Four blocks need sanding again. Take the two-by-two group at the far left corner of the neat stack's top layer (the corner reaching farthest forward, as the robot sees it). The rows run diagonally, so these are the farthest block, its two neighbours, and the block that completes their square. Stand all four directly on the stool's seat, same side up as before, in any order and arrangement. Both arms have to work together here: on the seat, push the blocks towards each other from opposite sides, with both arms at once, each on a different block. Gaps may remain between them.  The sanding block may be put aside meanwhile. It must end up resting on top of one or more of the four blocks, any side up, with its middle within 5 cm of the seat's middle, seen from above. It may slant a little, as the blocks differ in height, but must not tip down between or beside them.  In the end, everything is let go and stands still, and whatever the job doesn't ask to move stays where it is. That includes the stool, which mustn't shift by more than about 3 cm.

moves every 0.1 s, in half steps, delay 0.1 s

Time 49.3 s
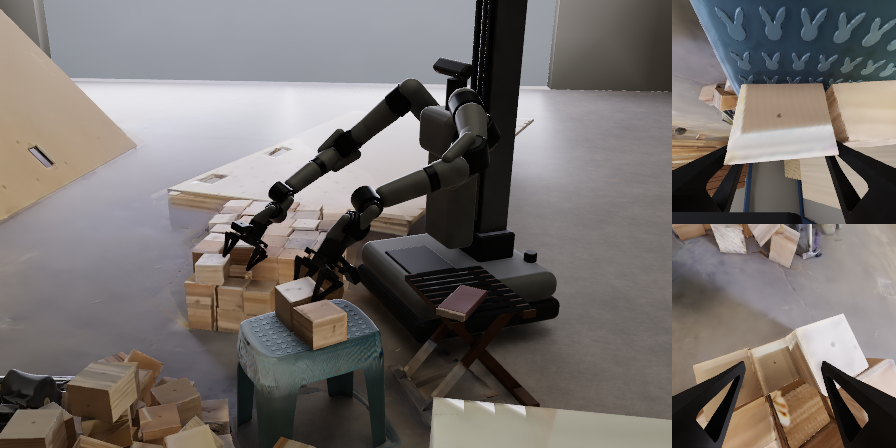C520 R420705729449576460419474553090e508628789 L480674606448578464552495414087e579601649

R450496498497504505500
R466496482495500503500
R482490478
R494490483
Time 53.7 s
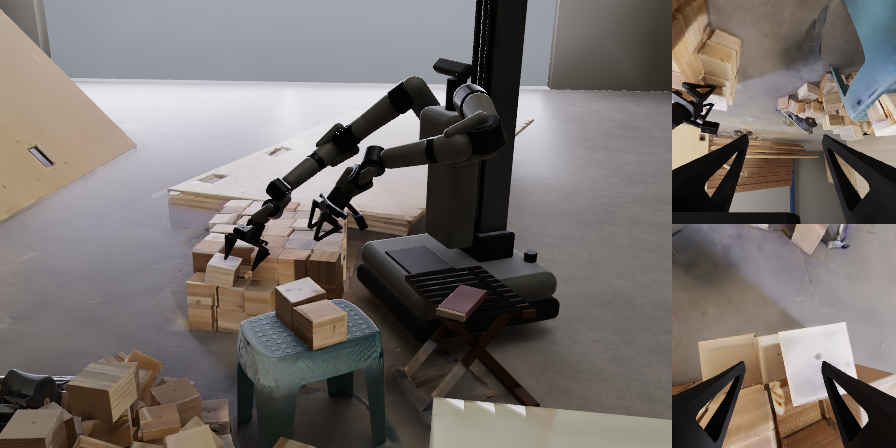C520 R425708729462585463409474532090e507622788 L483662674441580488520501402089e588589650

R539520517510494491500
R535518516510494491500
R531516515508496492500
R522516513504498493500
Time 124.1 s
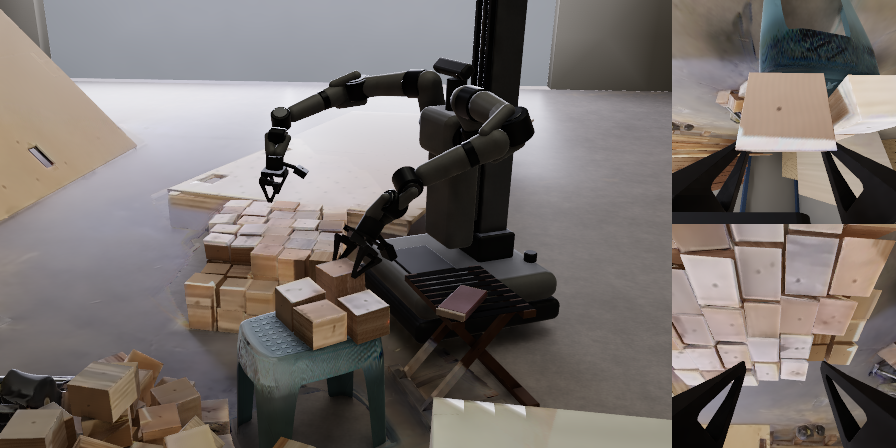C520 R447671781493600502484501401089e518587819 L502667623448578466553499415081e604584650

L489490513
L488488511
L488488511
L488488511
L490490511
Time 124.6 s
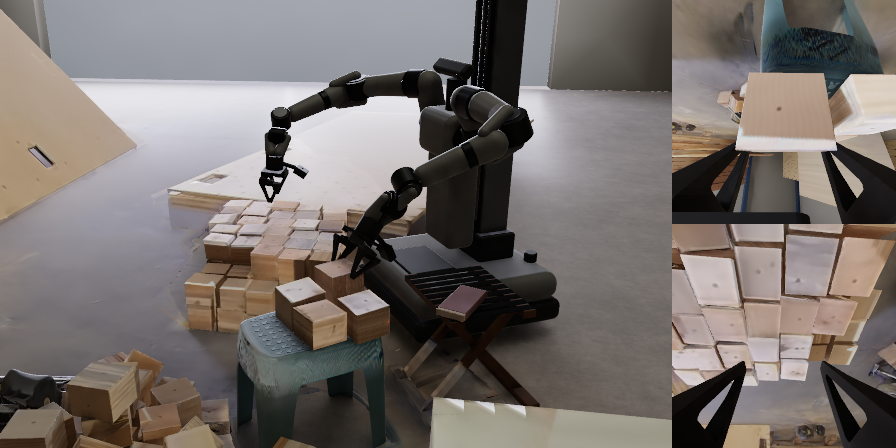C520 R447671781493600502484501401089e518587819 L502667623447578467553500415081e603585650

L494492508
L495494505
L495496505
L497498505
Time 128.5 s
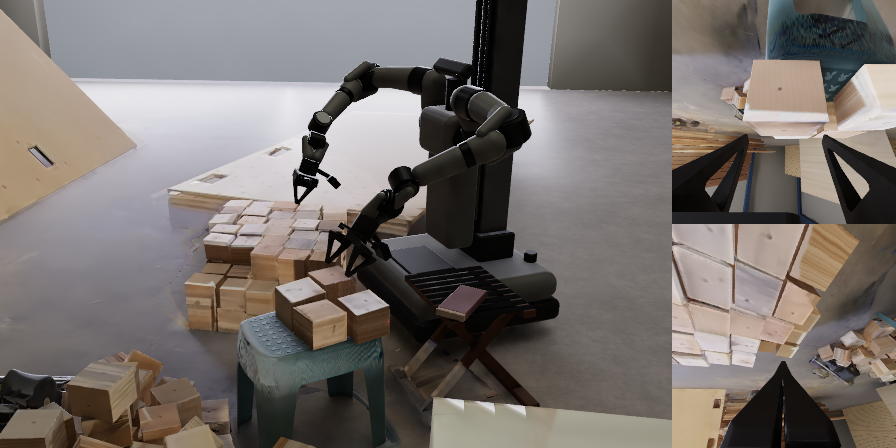C520 R472666748463592484525493404000e527579825 L500663623445577467551500414077e602585650

R577476390490462534500 L530482414502498500460
R574478386490462534500 L535484388502498500460
R571486374489460530500 L542494374508494498460
R564494370488462528500 L543502378514490498474
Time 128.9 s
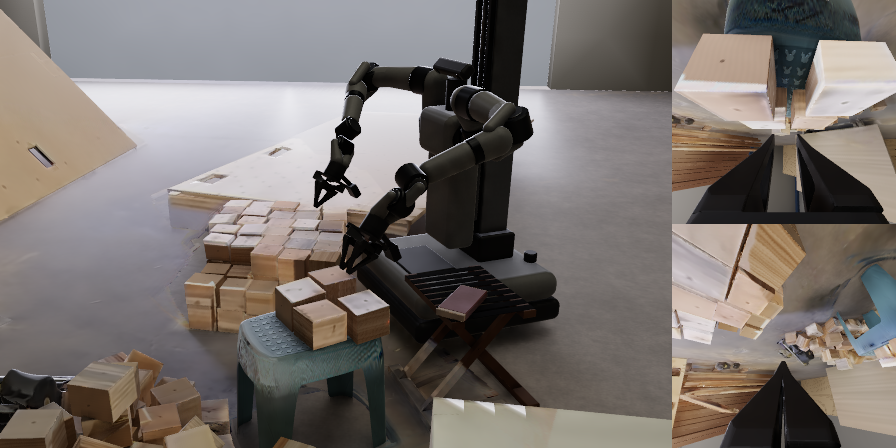C520 R487661726450579465551495414000e524581821 L506659601445577468553502416006e602585649

R548504366488466526500 L538508397523484500494
R543518369489466521500 L531516420529484501500
R524522368488470518500 L524518434528484503500
R514526368487472516500 L520520441525486502500
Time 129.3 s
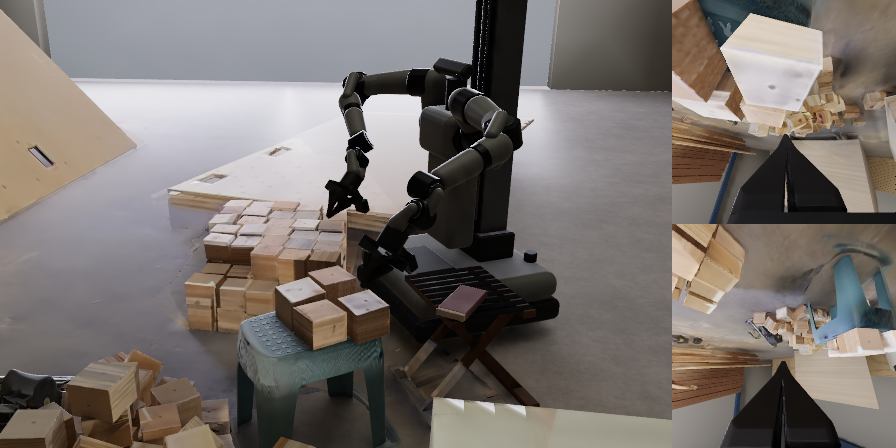C520 R493663701447567448569499428000e514588807 L514659580447581473564516424000e595591647

R505532367486474512500 L514538459523490500500
R500528362484476510500 L507554471519490501500
R494530365484478510500 L501576496514496498500
R499532366484476510500 L494584510508500500500e483562496
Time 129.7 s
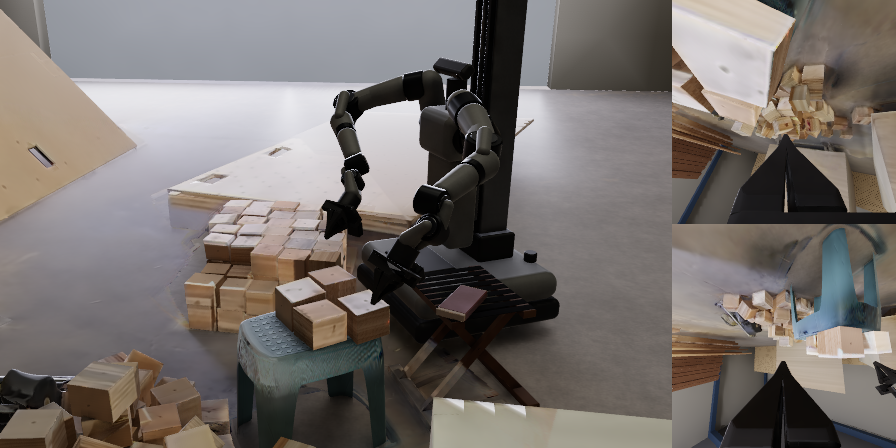C520 R491669676451557434580500440000e509601789 L517665571448582477569524432000e585600646

R500530370486476510500 L493568512e502552493
R499528374485478508500 L498552509
R502522386487480505500 L502526501
R505522398489484505500 L496504499
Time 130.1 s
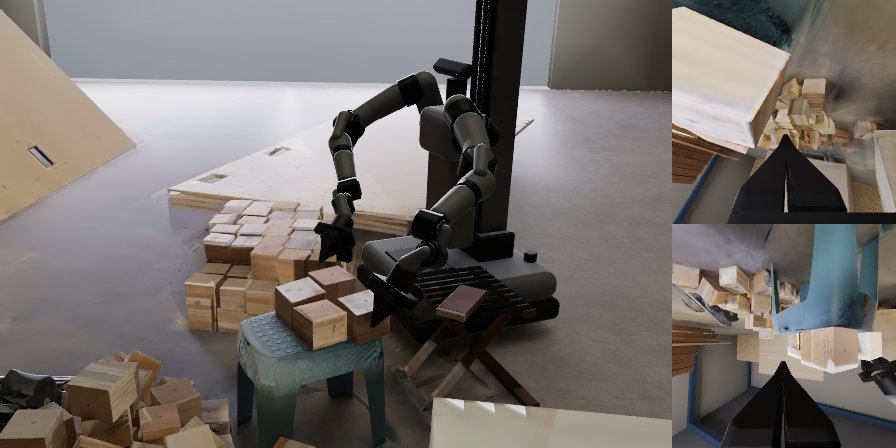C520 R488676653458547423588501452000e510612771 L518677573449584480569526432000e584608646

R507520414493490504500 L494496500
R509518421496494501500 L493498504e511516495
R509512440 L493498504e513520495
R509508454 L501504504
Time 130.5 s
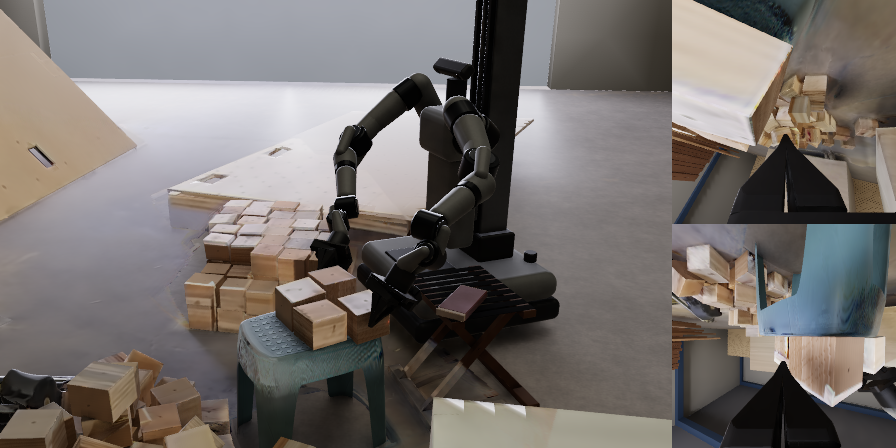C520 R486680639460544420590501456000e515619758 L514675573446582479567527431000e584609645

R508506475 L508504500
R505502488
R503498495 L498496500
R501500498 L498496500
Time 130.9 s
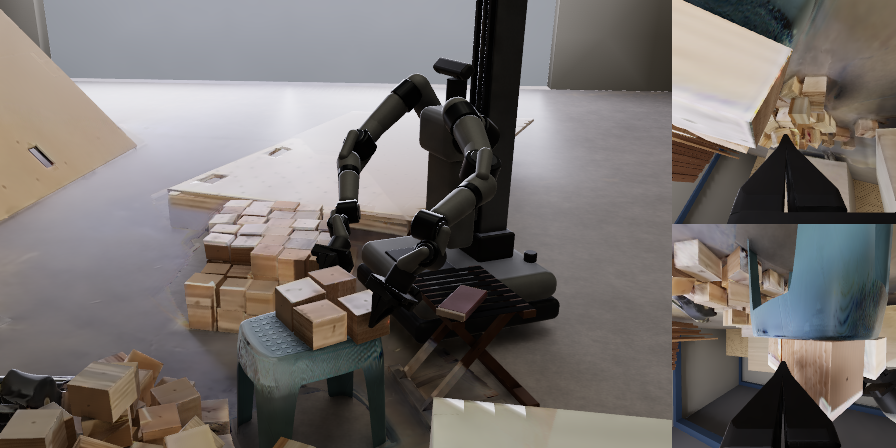C520 R488681636461544419590501457000e517620754 L517677573448583479568525432000e585610645

L496498501
hold
hold
hold
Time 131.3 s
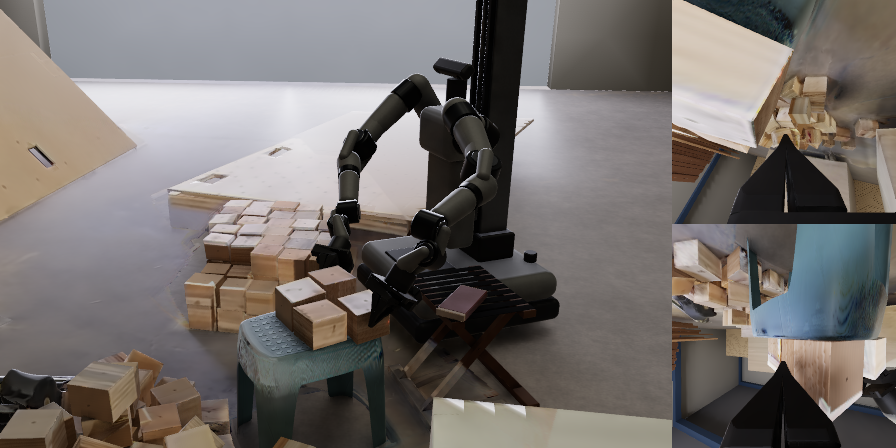C520 R488680636461544419590501457000e517620754 L516676573448583479568526432000e586610645

hold
R506500490 L496500507
R510500483 L489500515
R517498477 L488498519
R519498477 L489498515
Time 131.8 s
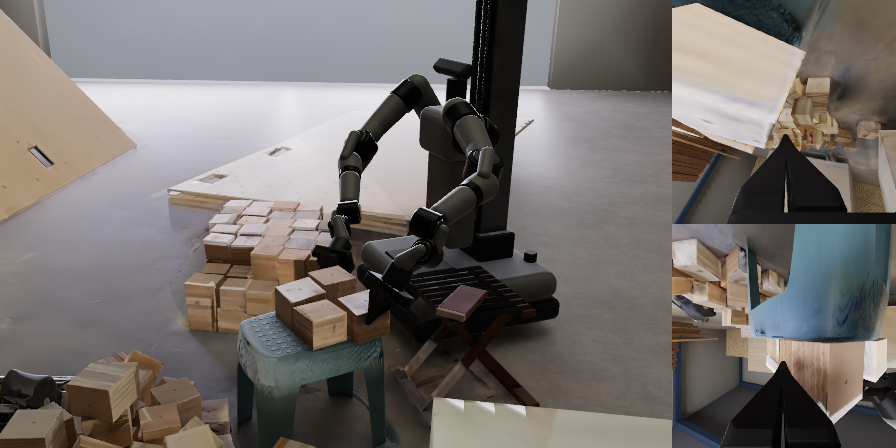C520 R489681633461544419590501457000e518620752 L514676576448583480568527432000e588609645

R512500482 L494498510
R507500488 L494498508
R504500491 L492500510
R508500490 L490500511e510508498
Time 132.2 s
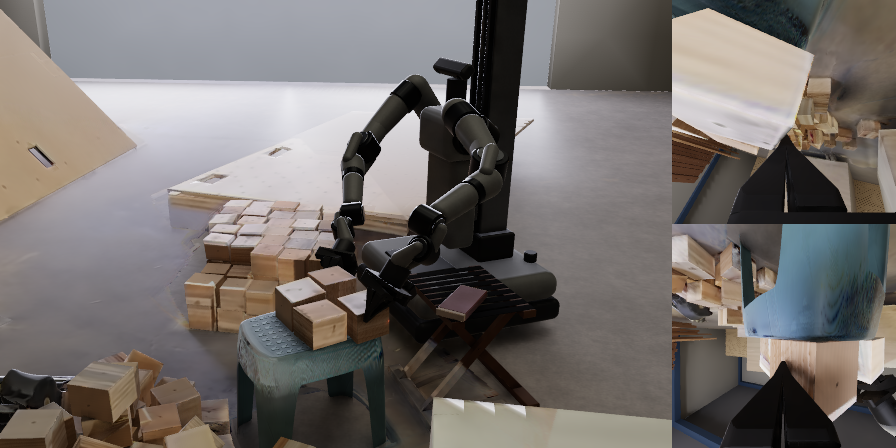C520 R490681631461544419590501457000e520621749 L514675577448583479569525432000e590607644

R510500489 L491502513e510510498
R512498489 L493508514
R514498488 L491506515
R513498486 L493506514
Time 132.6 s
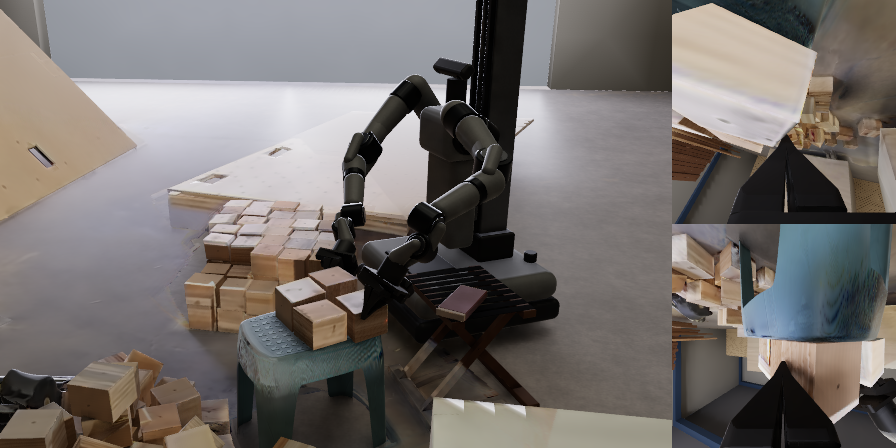C520 R491681630460544420590502456000e521621748 L512674578448583478569525432000e592607644

R513498486 L492506517
R515498486 L492506517
R515498486 L490508517
R515498486 L490510517
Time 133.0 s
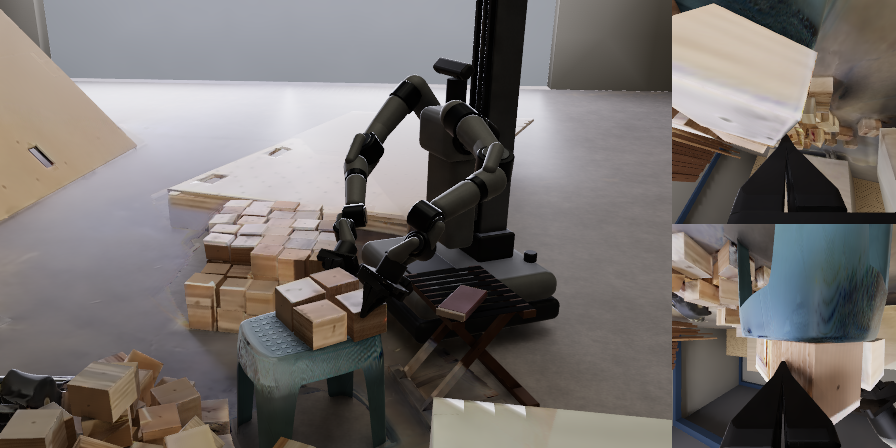C520 R492681628460544420590502456000e522621746 L512674580448583478569525432000e593606644

R515498486 L490510519
R515498486 L488510519
R514498490 L490510517
R511498493 L493510514
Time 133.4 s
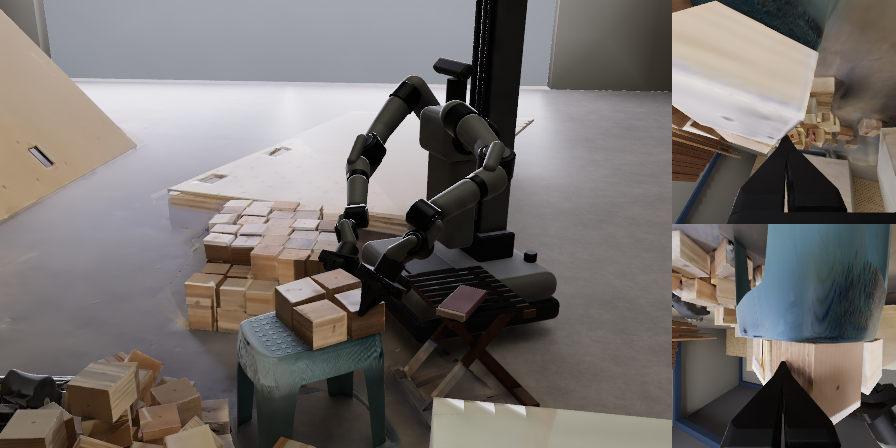C520 R492681626460544420590502456000e523621744 L511674581448583477569524432000e594606644

R507498496 L493510514
R509498496 L493510514
R509498496 L495510512
R509498496 L495510512
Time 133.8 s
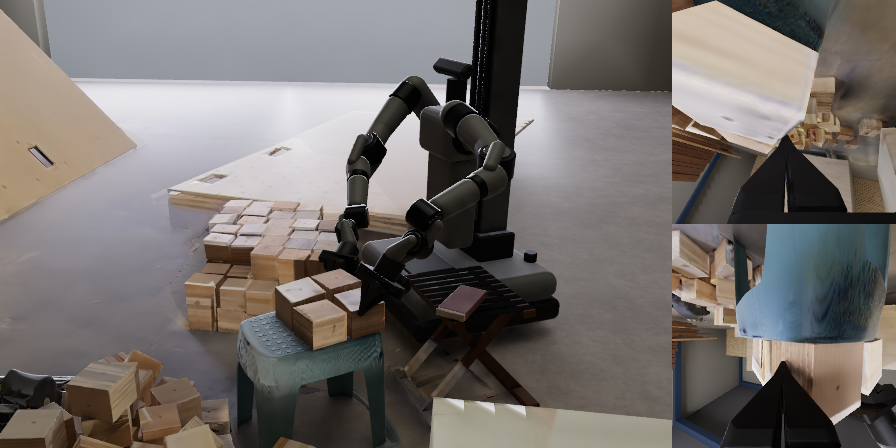C520 R492681626460544420590502456000e524621744 L511674581448582477569525432000e594606644

R507498496 L494510510
R507500496 L494510510
R504500499 L496510509
R500500500 L496510509
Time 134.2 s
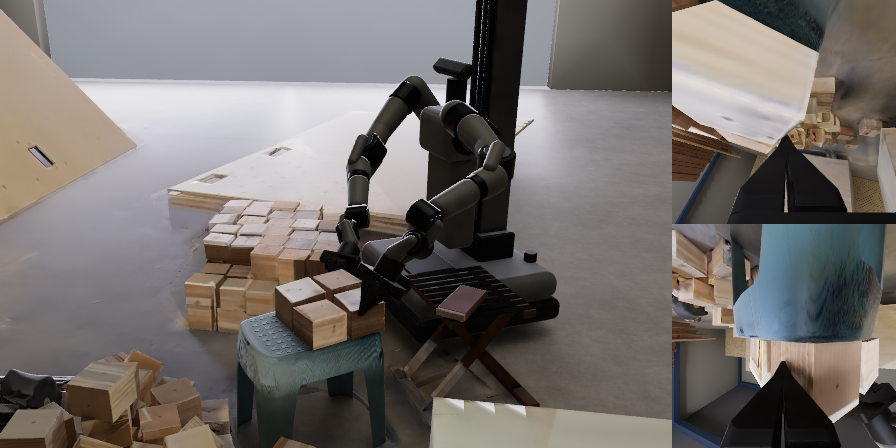C520 R494681626461544419590501457000e524621744 L511674581448582477569525432000e594605644

L496508509
L496508507
L496508507
L496506507
L496506507
L496508507
L496508507
L496508507
L496506507
L496506507
R494500510 L501502498
R488500519 L507498488
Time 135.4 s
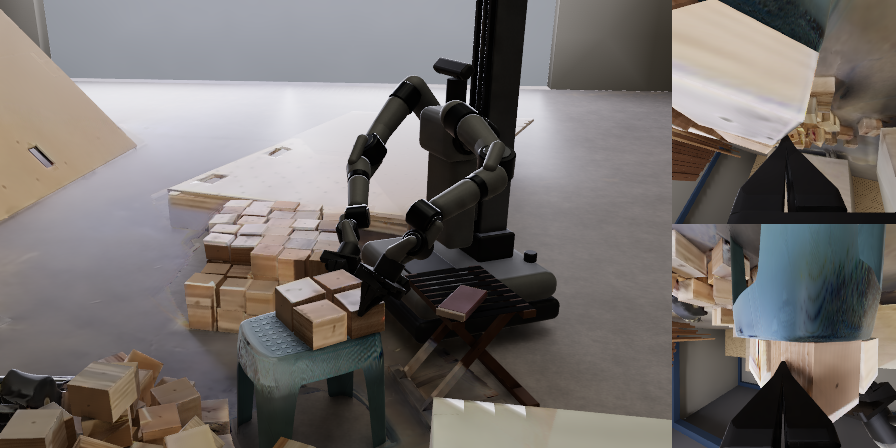C520 R494680626461544419590501457000e523621745 L511674581448582477569525432000e594605644

R482500534 L524478488
R471502547 L539454490
R472496561502508500500 L566430493
R480488569504512499500 L583408487495496497500
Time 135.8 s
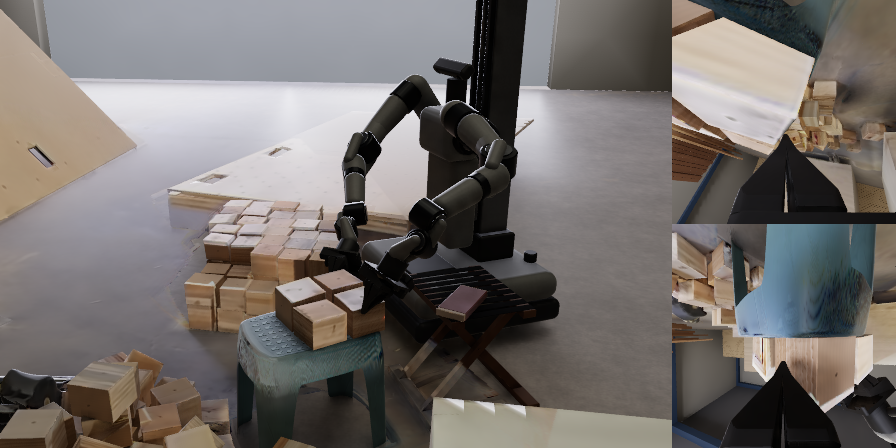C520 R493680632462544419590499457000e518620752 L516672585448584483567528431000e599600645

R494478574506512499500 L598420502488492495540
R494476580508512498500 L596434519484488496540
R495474592508514498500 L605458541485486491540
R495472600510514498500 L610464544485486489540
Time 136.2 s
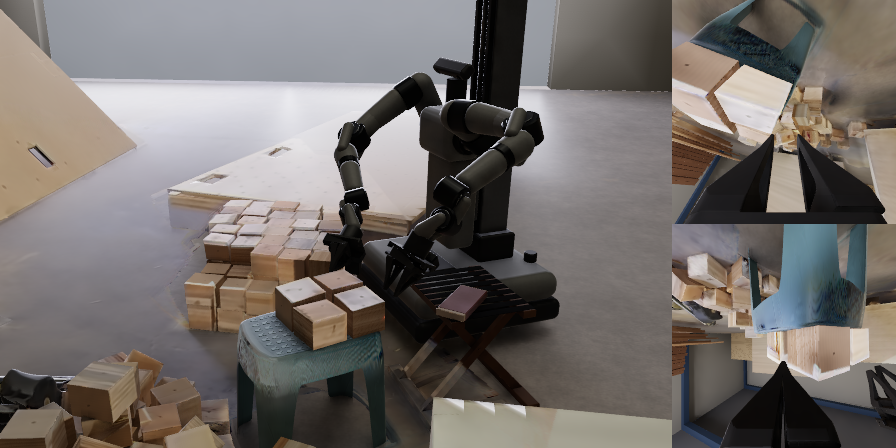C520 R495674646458548423587499452000e512614766 L534665594453586479571522434040e613582651

R497470608510516498500 L610460550483486490540
R494464613510518498500 L610456550481484490536
R497464618510518498500 L613460556483484490520
R498462620510518498500 L613462556483484490508
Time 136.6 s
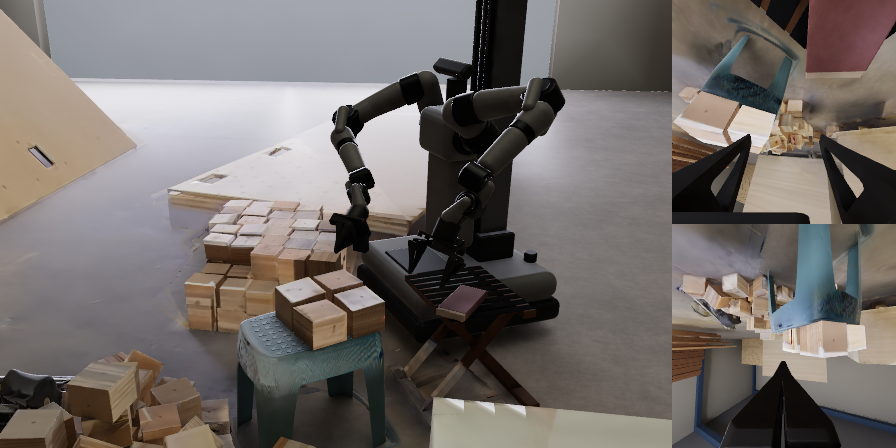C520 R499667667453554430583499444000e508604782 L555664611463588471578513439088e626567665

R496466606510518498500 L611464554481486490500
R494470590507516496500 L608468553481486490500
R494480564504512499500 L577496528484490494500
R493488547504508499500 L547526505486494495500e521508519
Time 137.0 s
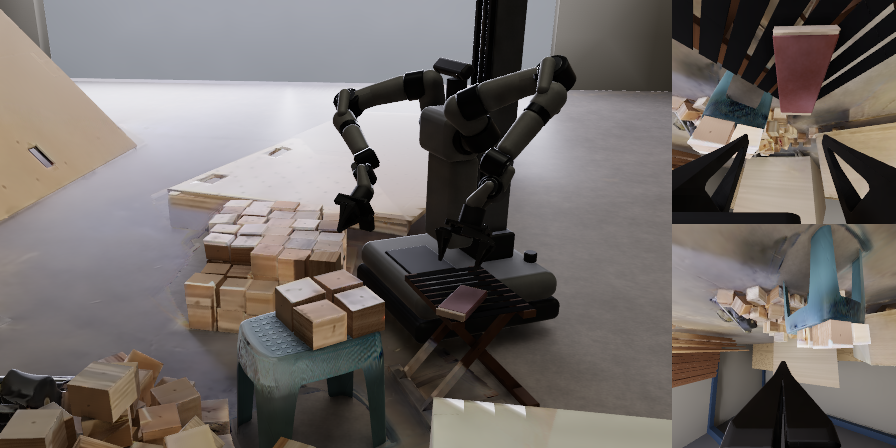C520 R500661683449558436578500438000e509595795 L574663625471588463584504445088e635559678

R494496524 L520532489491498498500e512520489
R493498512 L502524485494500500500
R493502506 L493496471488502503500
R495502505 L500492477492500500500
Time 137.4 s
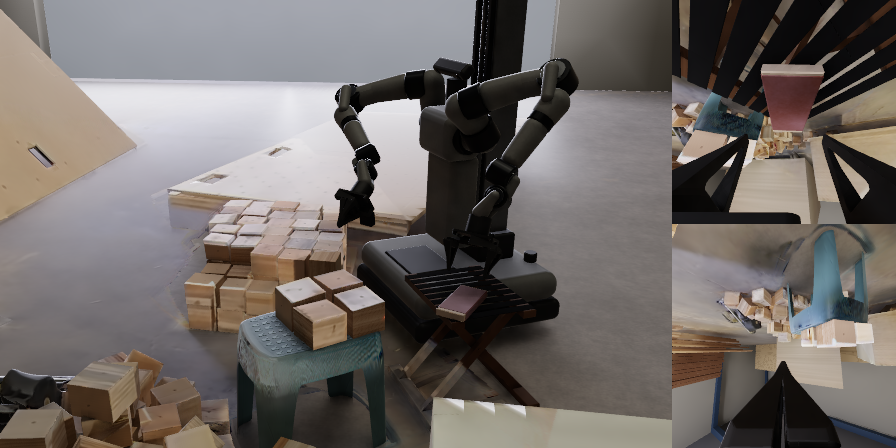C520 R500660686449558437577500437000e510593798 L576671626473588462584502446088e636561679

R495502505 L503486479492500500500
R495502505 L503486479494500500500
R495500505 L503486479494500500500
R497500503 L503488481494500500500
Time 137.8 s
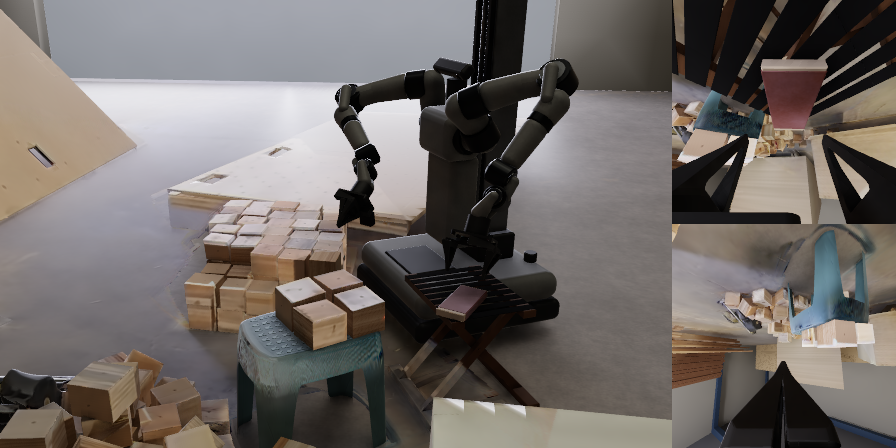C520 R500661686448559438577500436000e510593798 L576671626473588461584502446088e636561678

L505492486
L503494489
L502496493
L501496496
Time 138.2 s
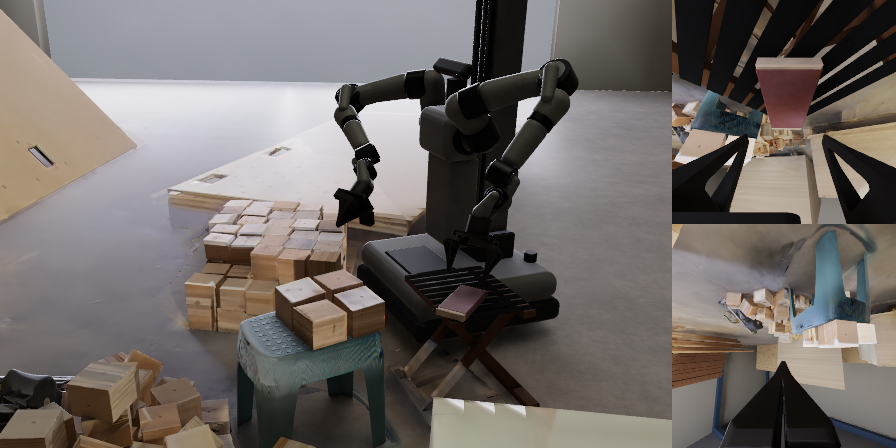C520 R499661686448559438577500436000e510593798 L577670625473588460584501446088e636561678

L499496496
L500496498
hold
hold
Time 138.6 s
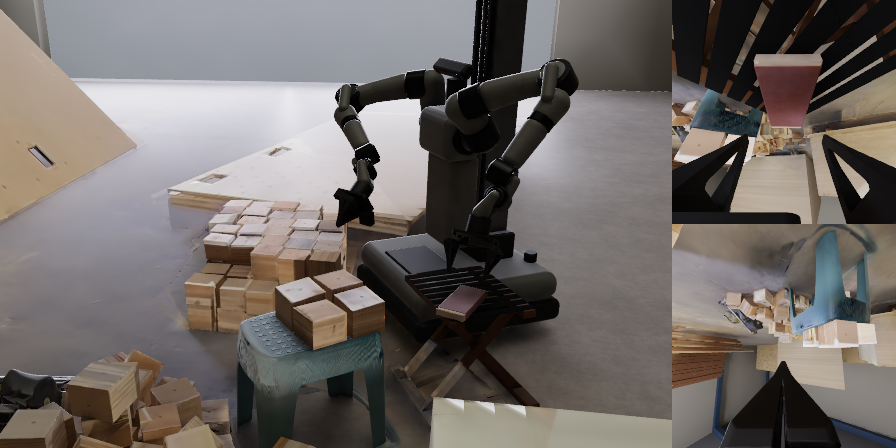C520 R499661686448559438577500436000e510593798 L577670625473587460584501446088e636561678

hold
hold
L500512498
L499522496
L498542490
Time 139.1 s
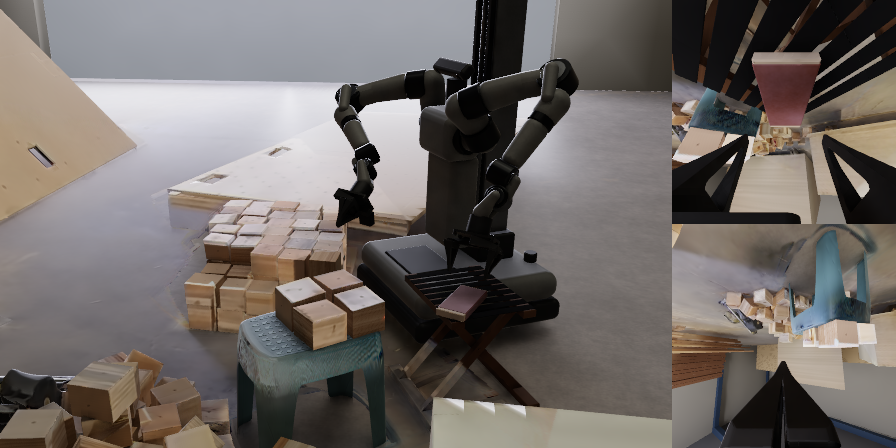C520 R499661686448559438577500436000e510593798 L577670623473587458584500446088e635562677

L494558493502500500500
L496560499
L495552503
L499544502
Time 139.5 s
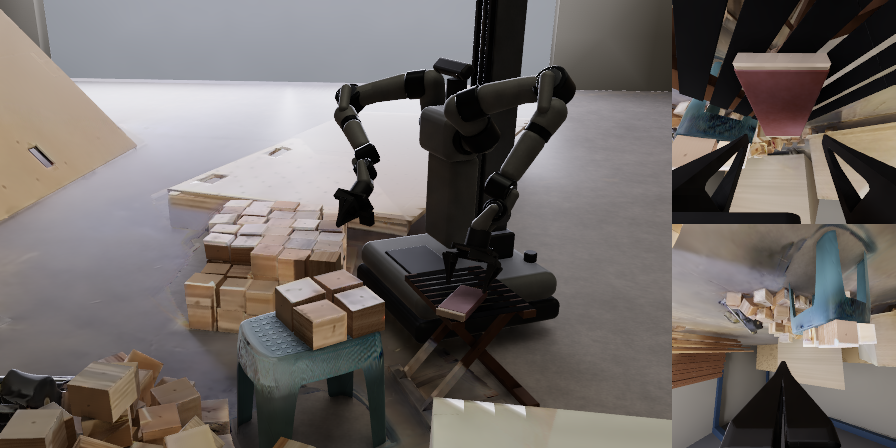C520 R499661686448559438577500436000e510593798 L576679621473586458584500446088e632565671

L501542506
L500534506
L498530507
L499520504
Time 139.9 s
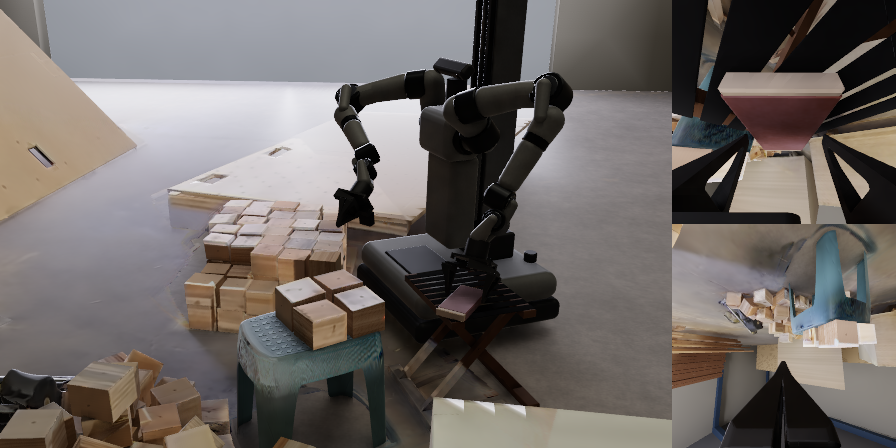C520 R499661686448559438577500436000e510593798 L576685621473587458584500446088e630568667

L501512506
L501506506
L499506504
L501506504
L501506504
L501506504
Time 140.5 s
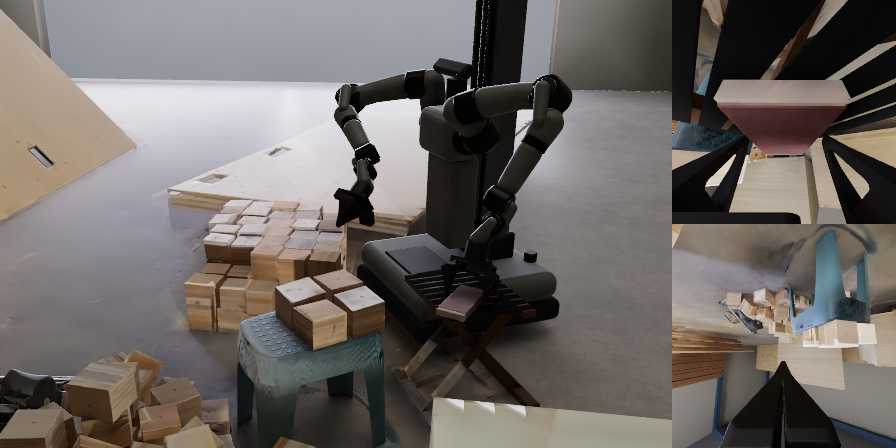C520 R499661686448559438577500436000e510593798 L576686621473587458584500446088e629569666

L499502502
hold
hold
hold
L500500500500498500460
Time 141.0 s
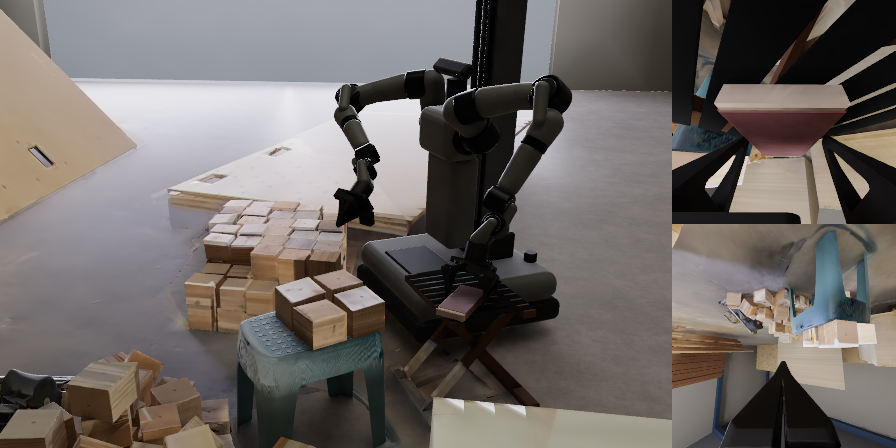C520 R499661686448559438577500436000e510593798 L576686621473587458584500446088e629569666

L500500500500498500460
L499500502500500502460
L500500500500500500460
L500500500500498500460
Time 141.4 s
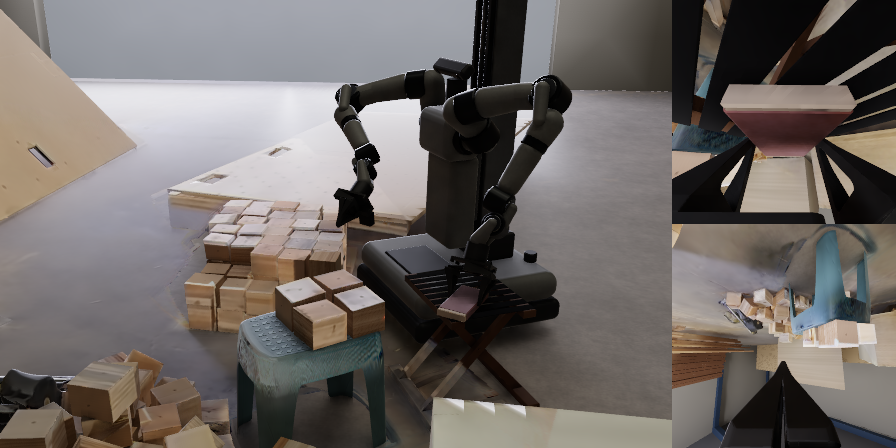C520 R499661686448559438577500436000e510593798 L576686621473587458584500446071e629569666

L500500500500500500460
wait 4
L500486500
L500474500
L502444501
L501418498
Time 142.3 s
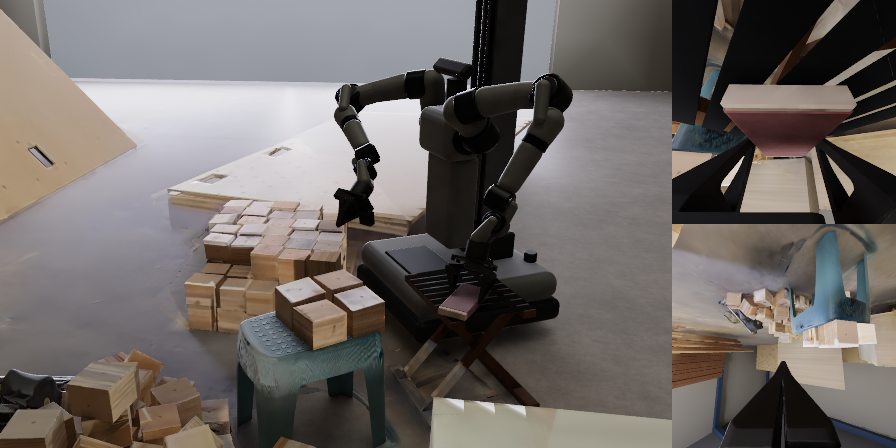C520 R499661686448559438577500436000e510593798 L577683623474588460584500446071e631567669

L499396490
L504394491
L490396492
L472400488498502500490
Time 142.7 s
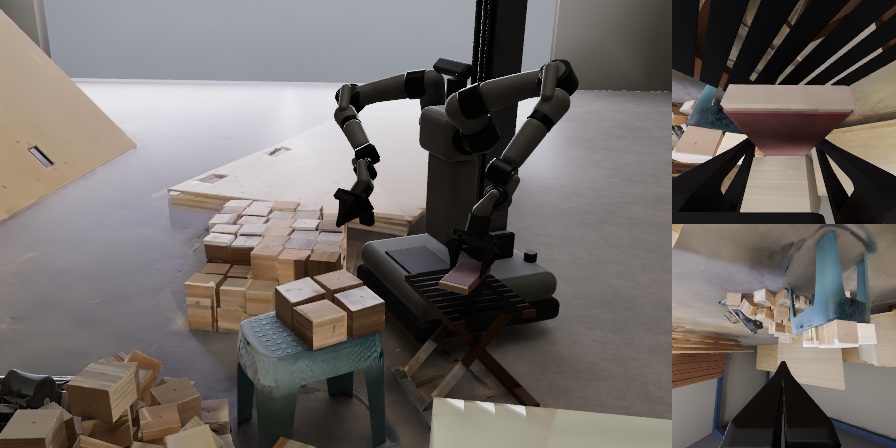C520 R499661686448559438577500436000e510593798 L576664622474588460584500446071e636562677

L427436481500510500490e506514482
L393472478500516500490e478532438
L360498478502522500490
L352504480504524499490
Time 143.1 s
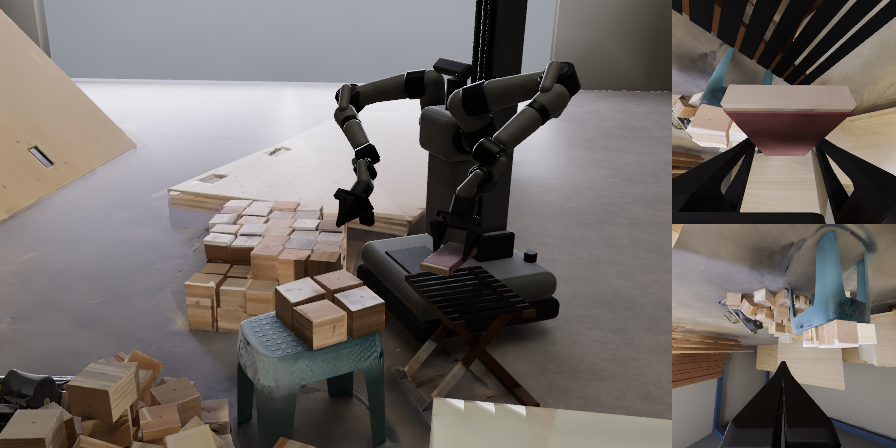C520 R499661686448559438577500436000e510593798 L556654617469587461579500438071e634564672

L363516479505524497490
L363516479503524497490
L359514480503522497490
L359516482503522497490
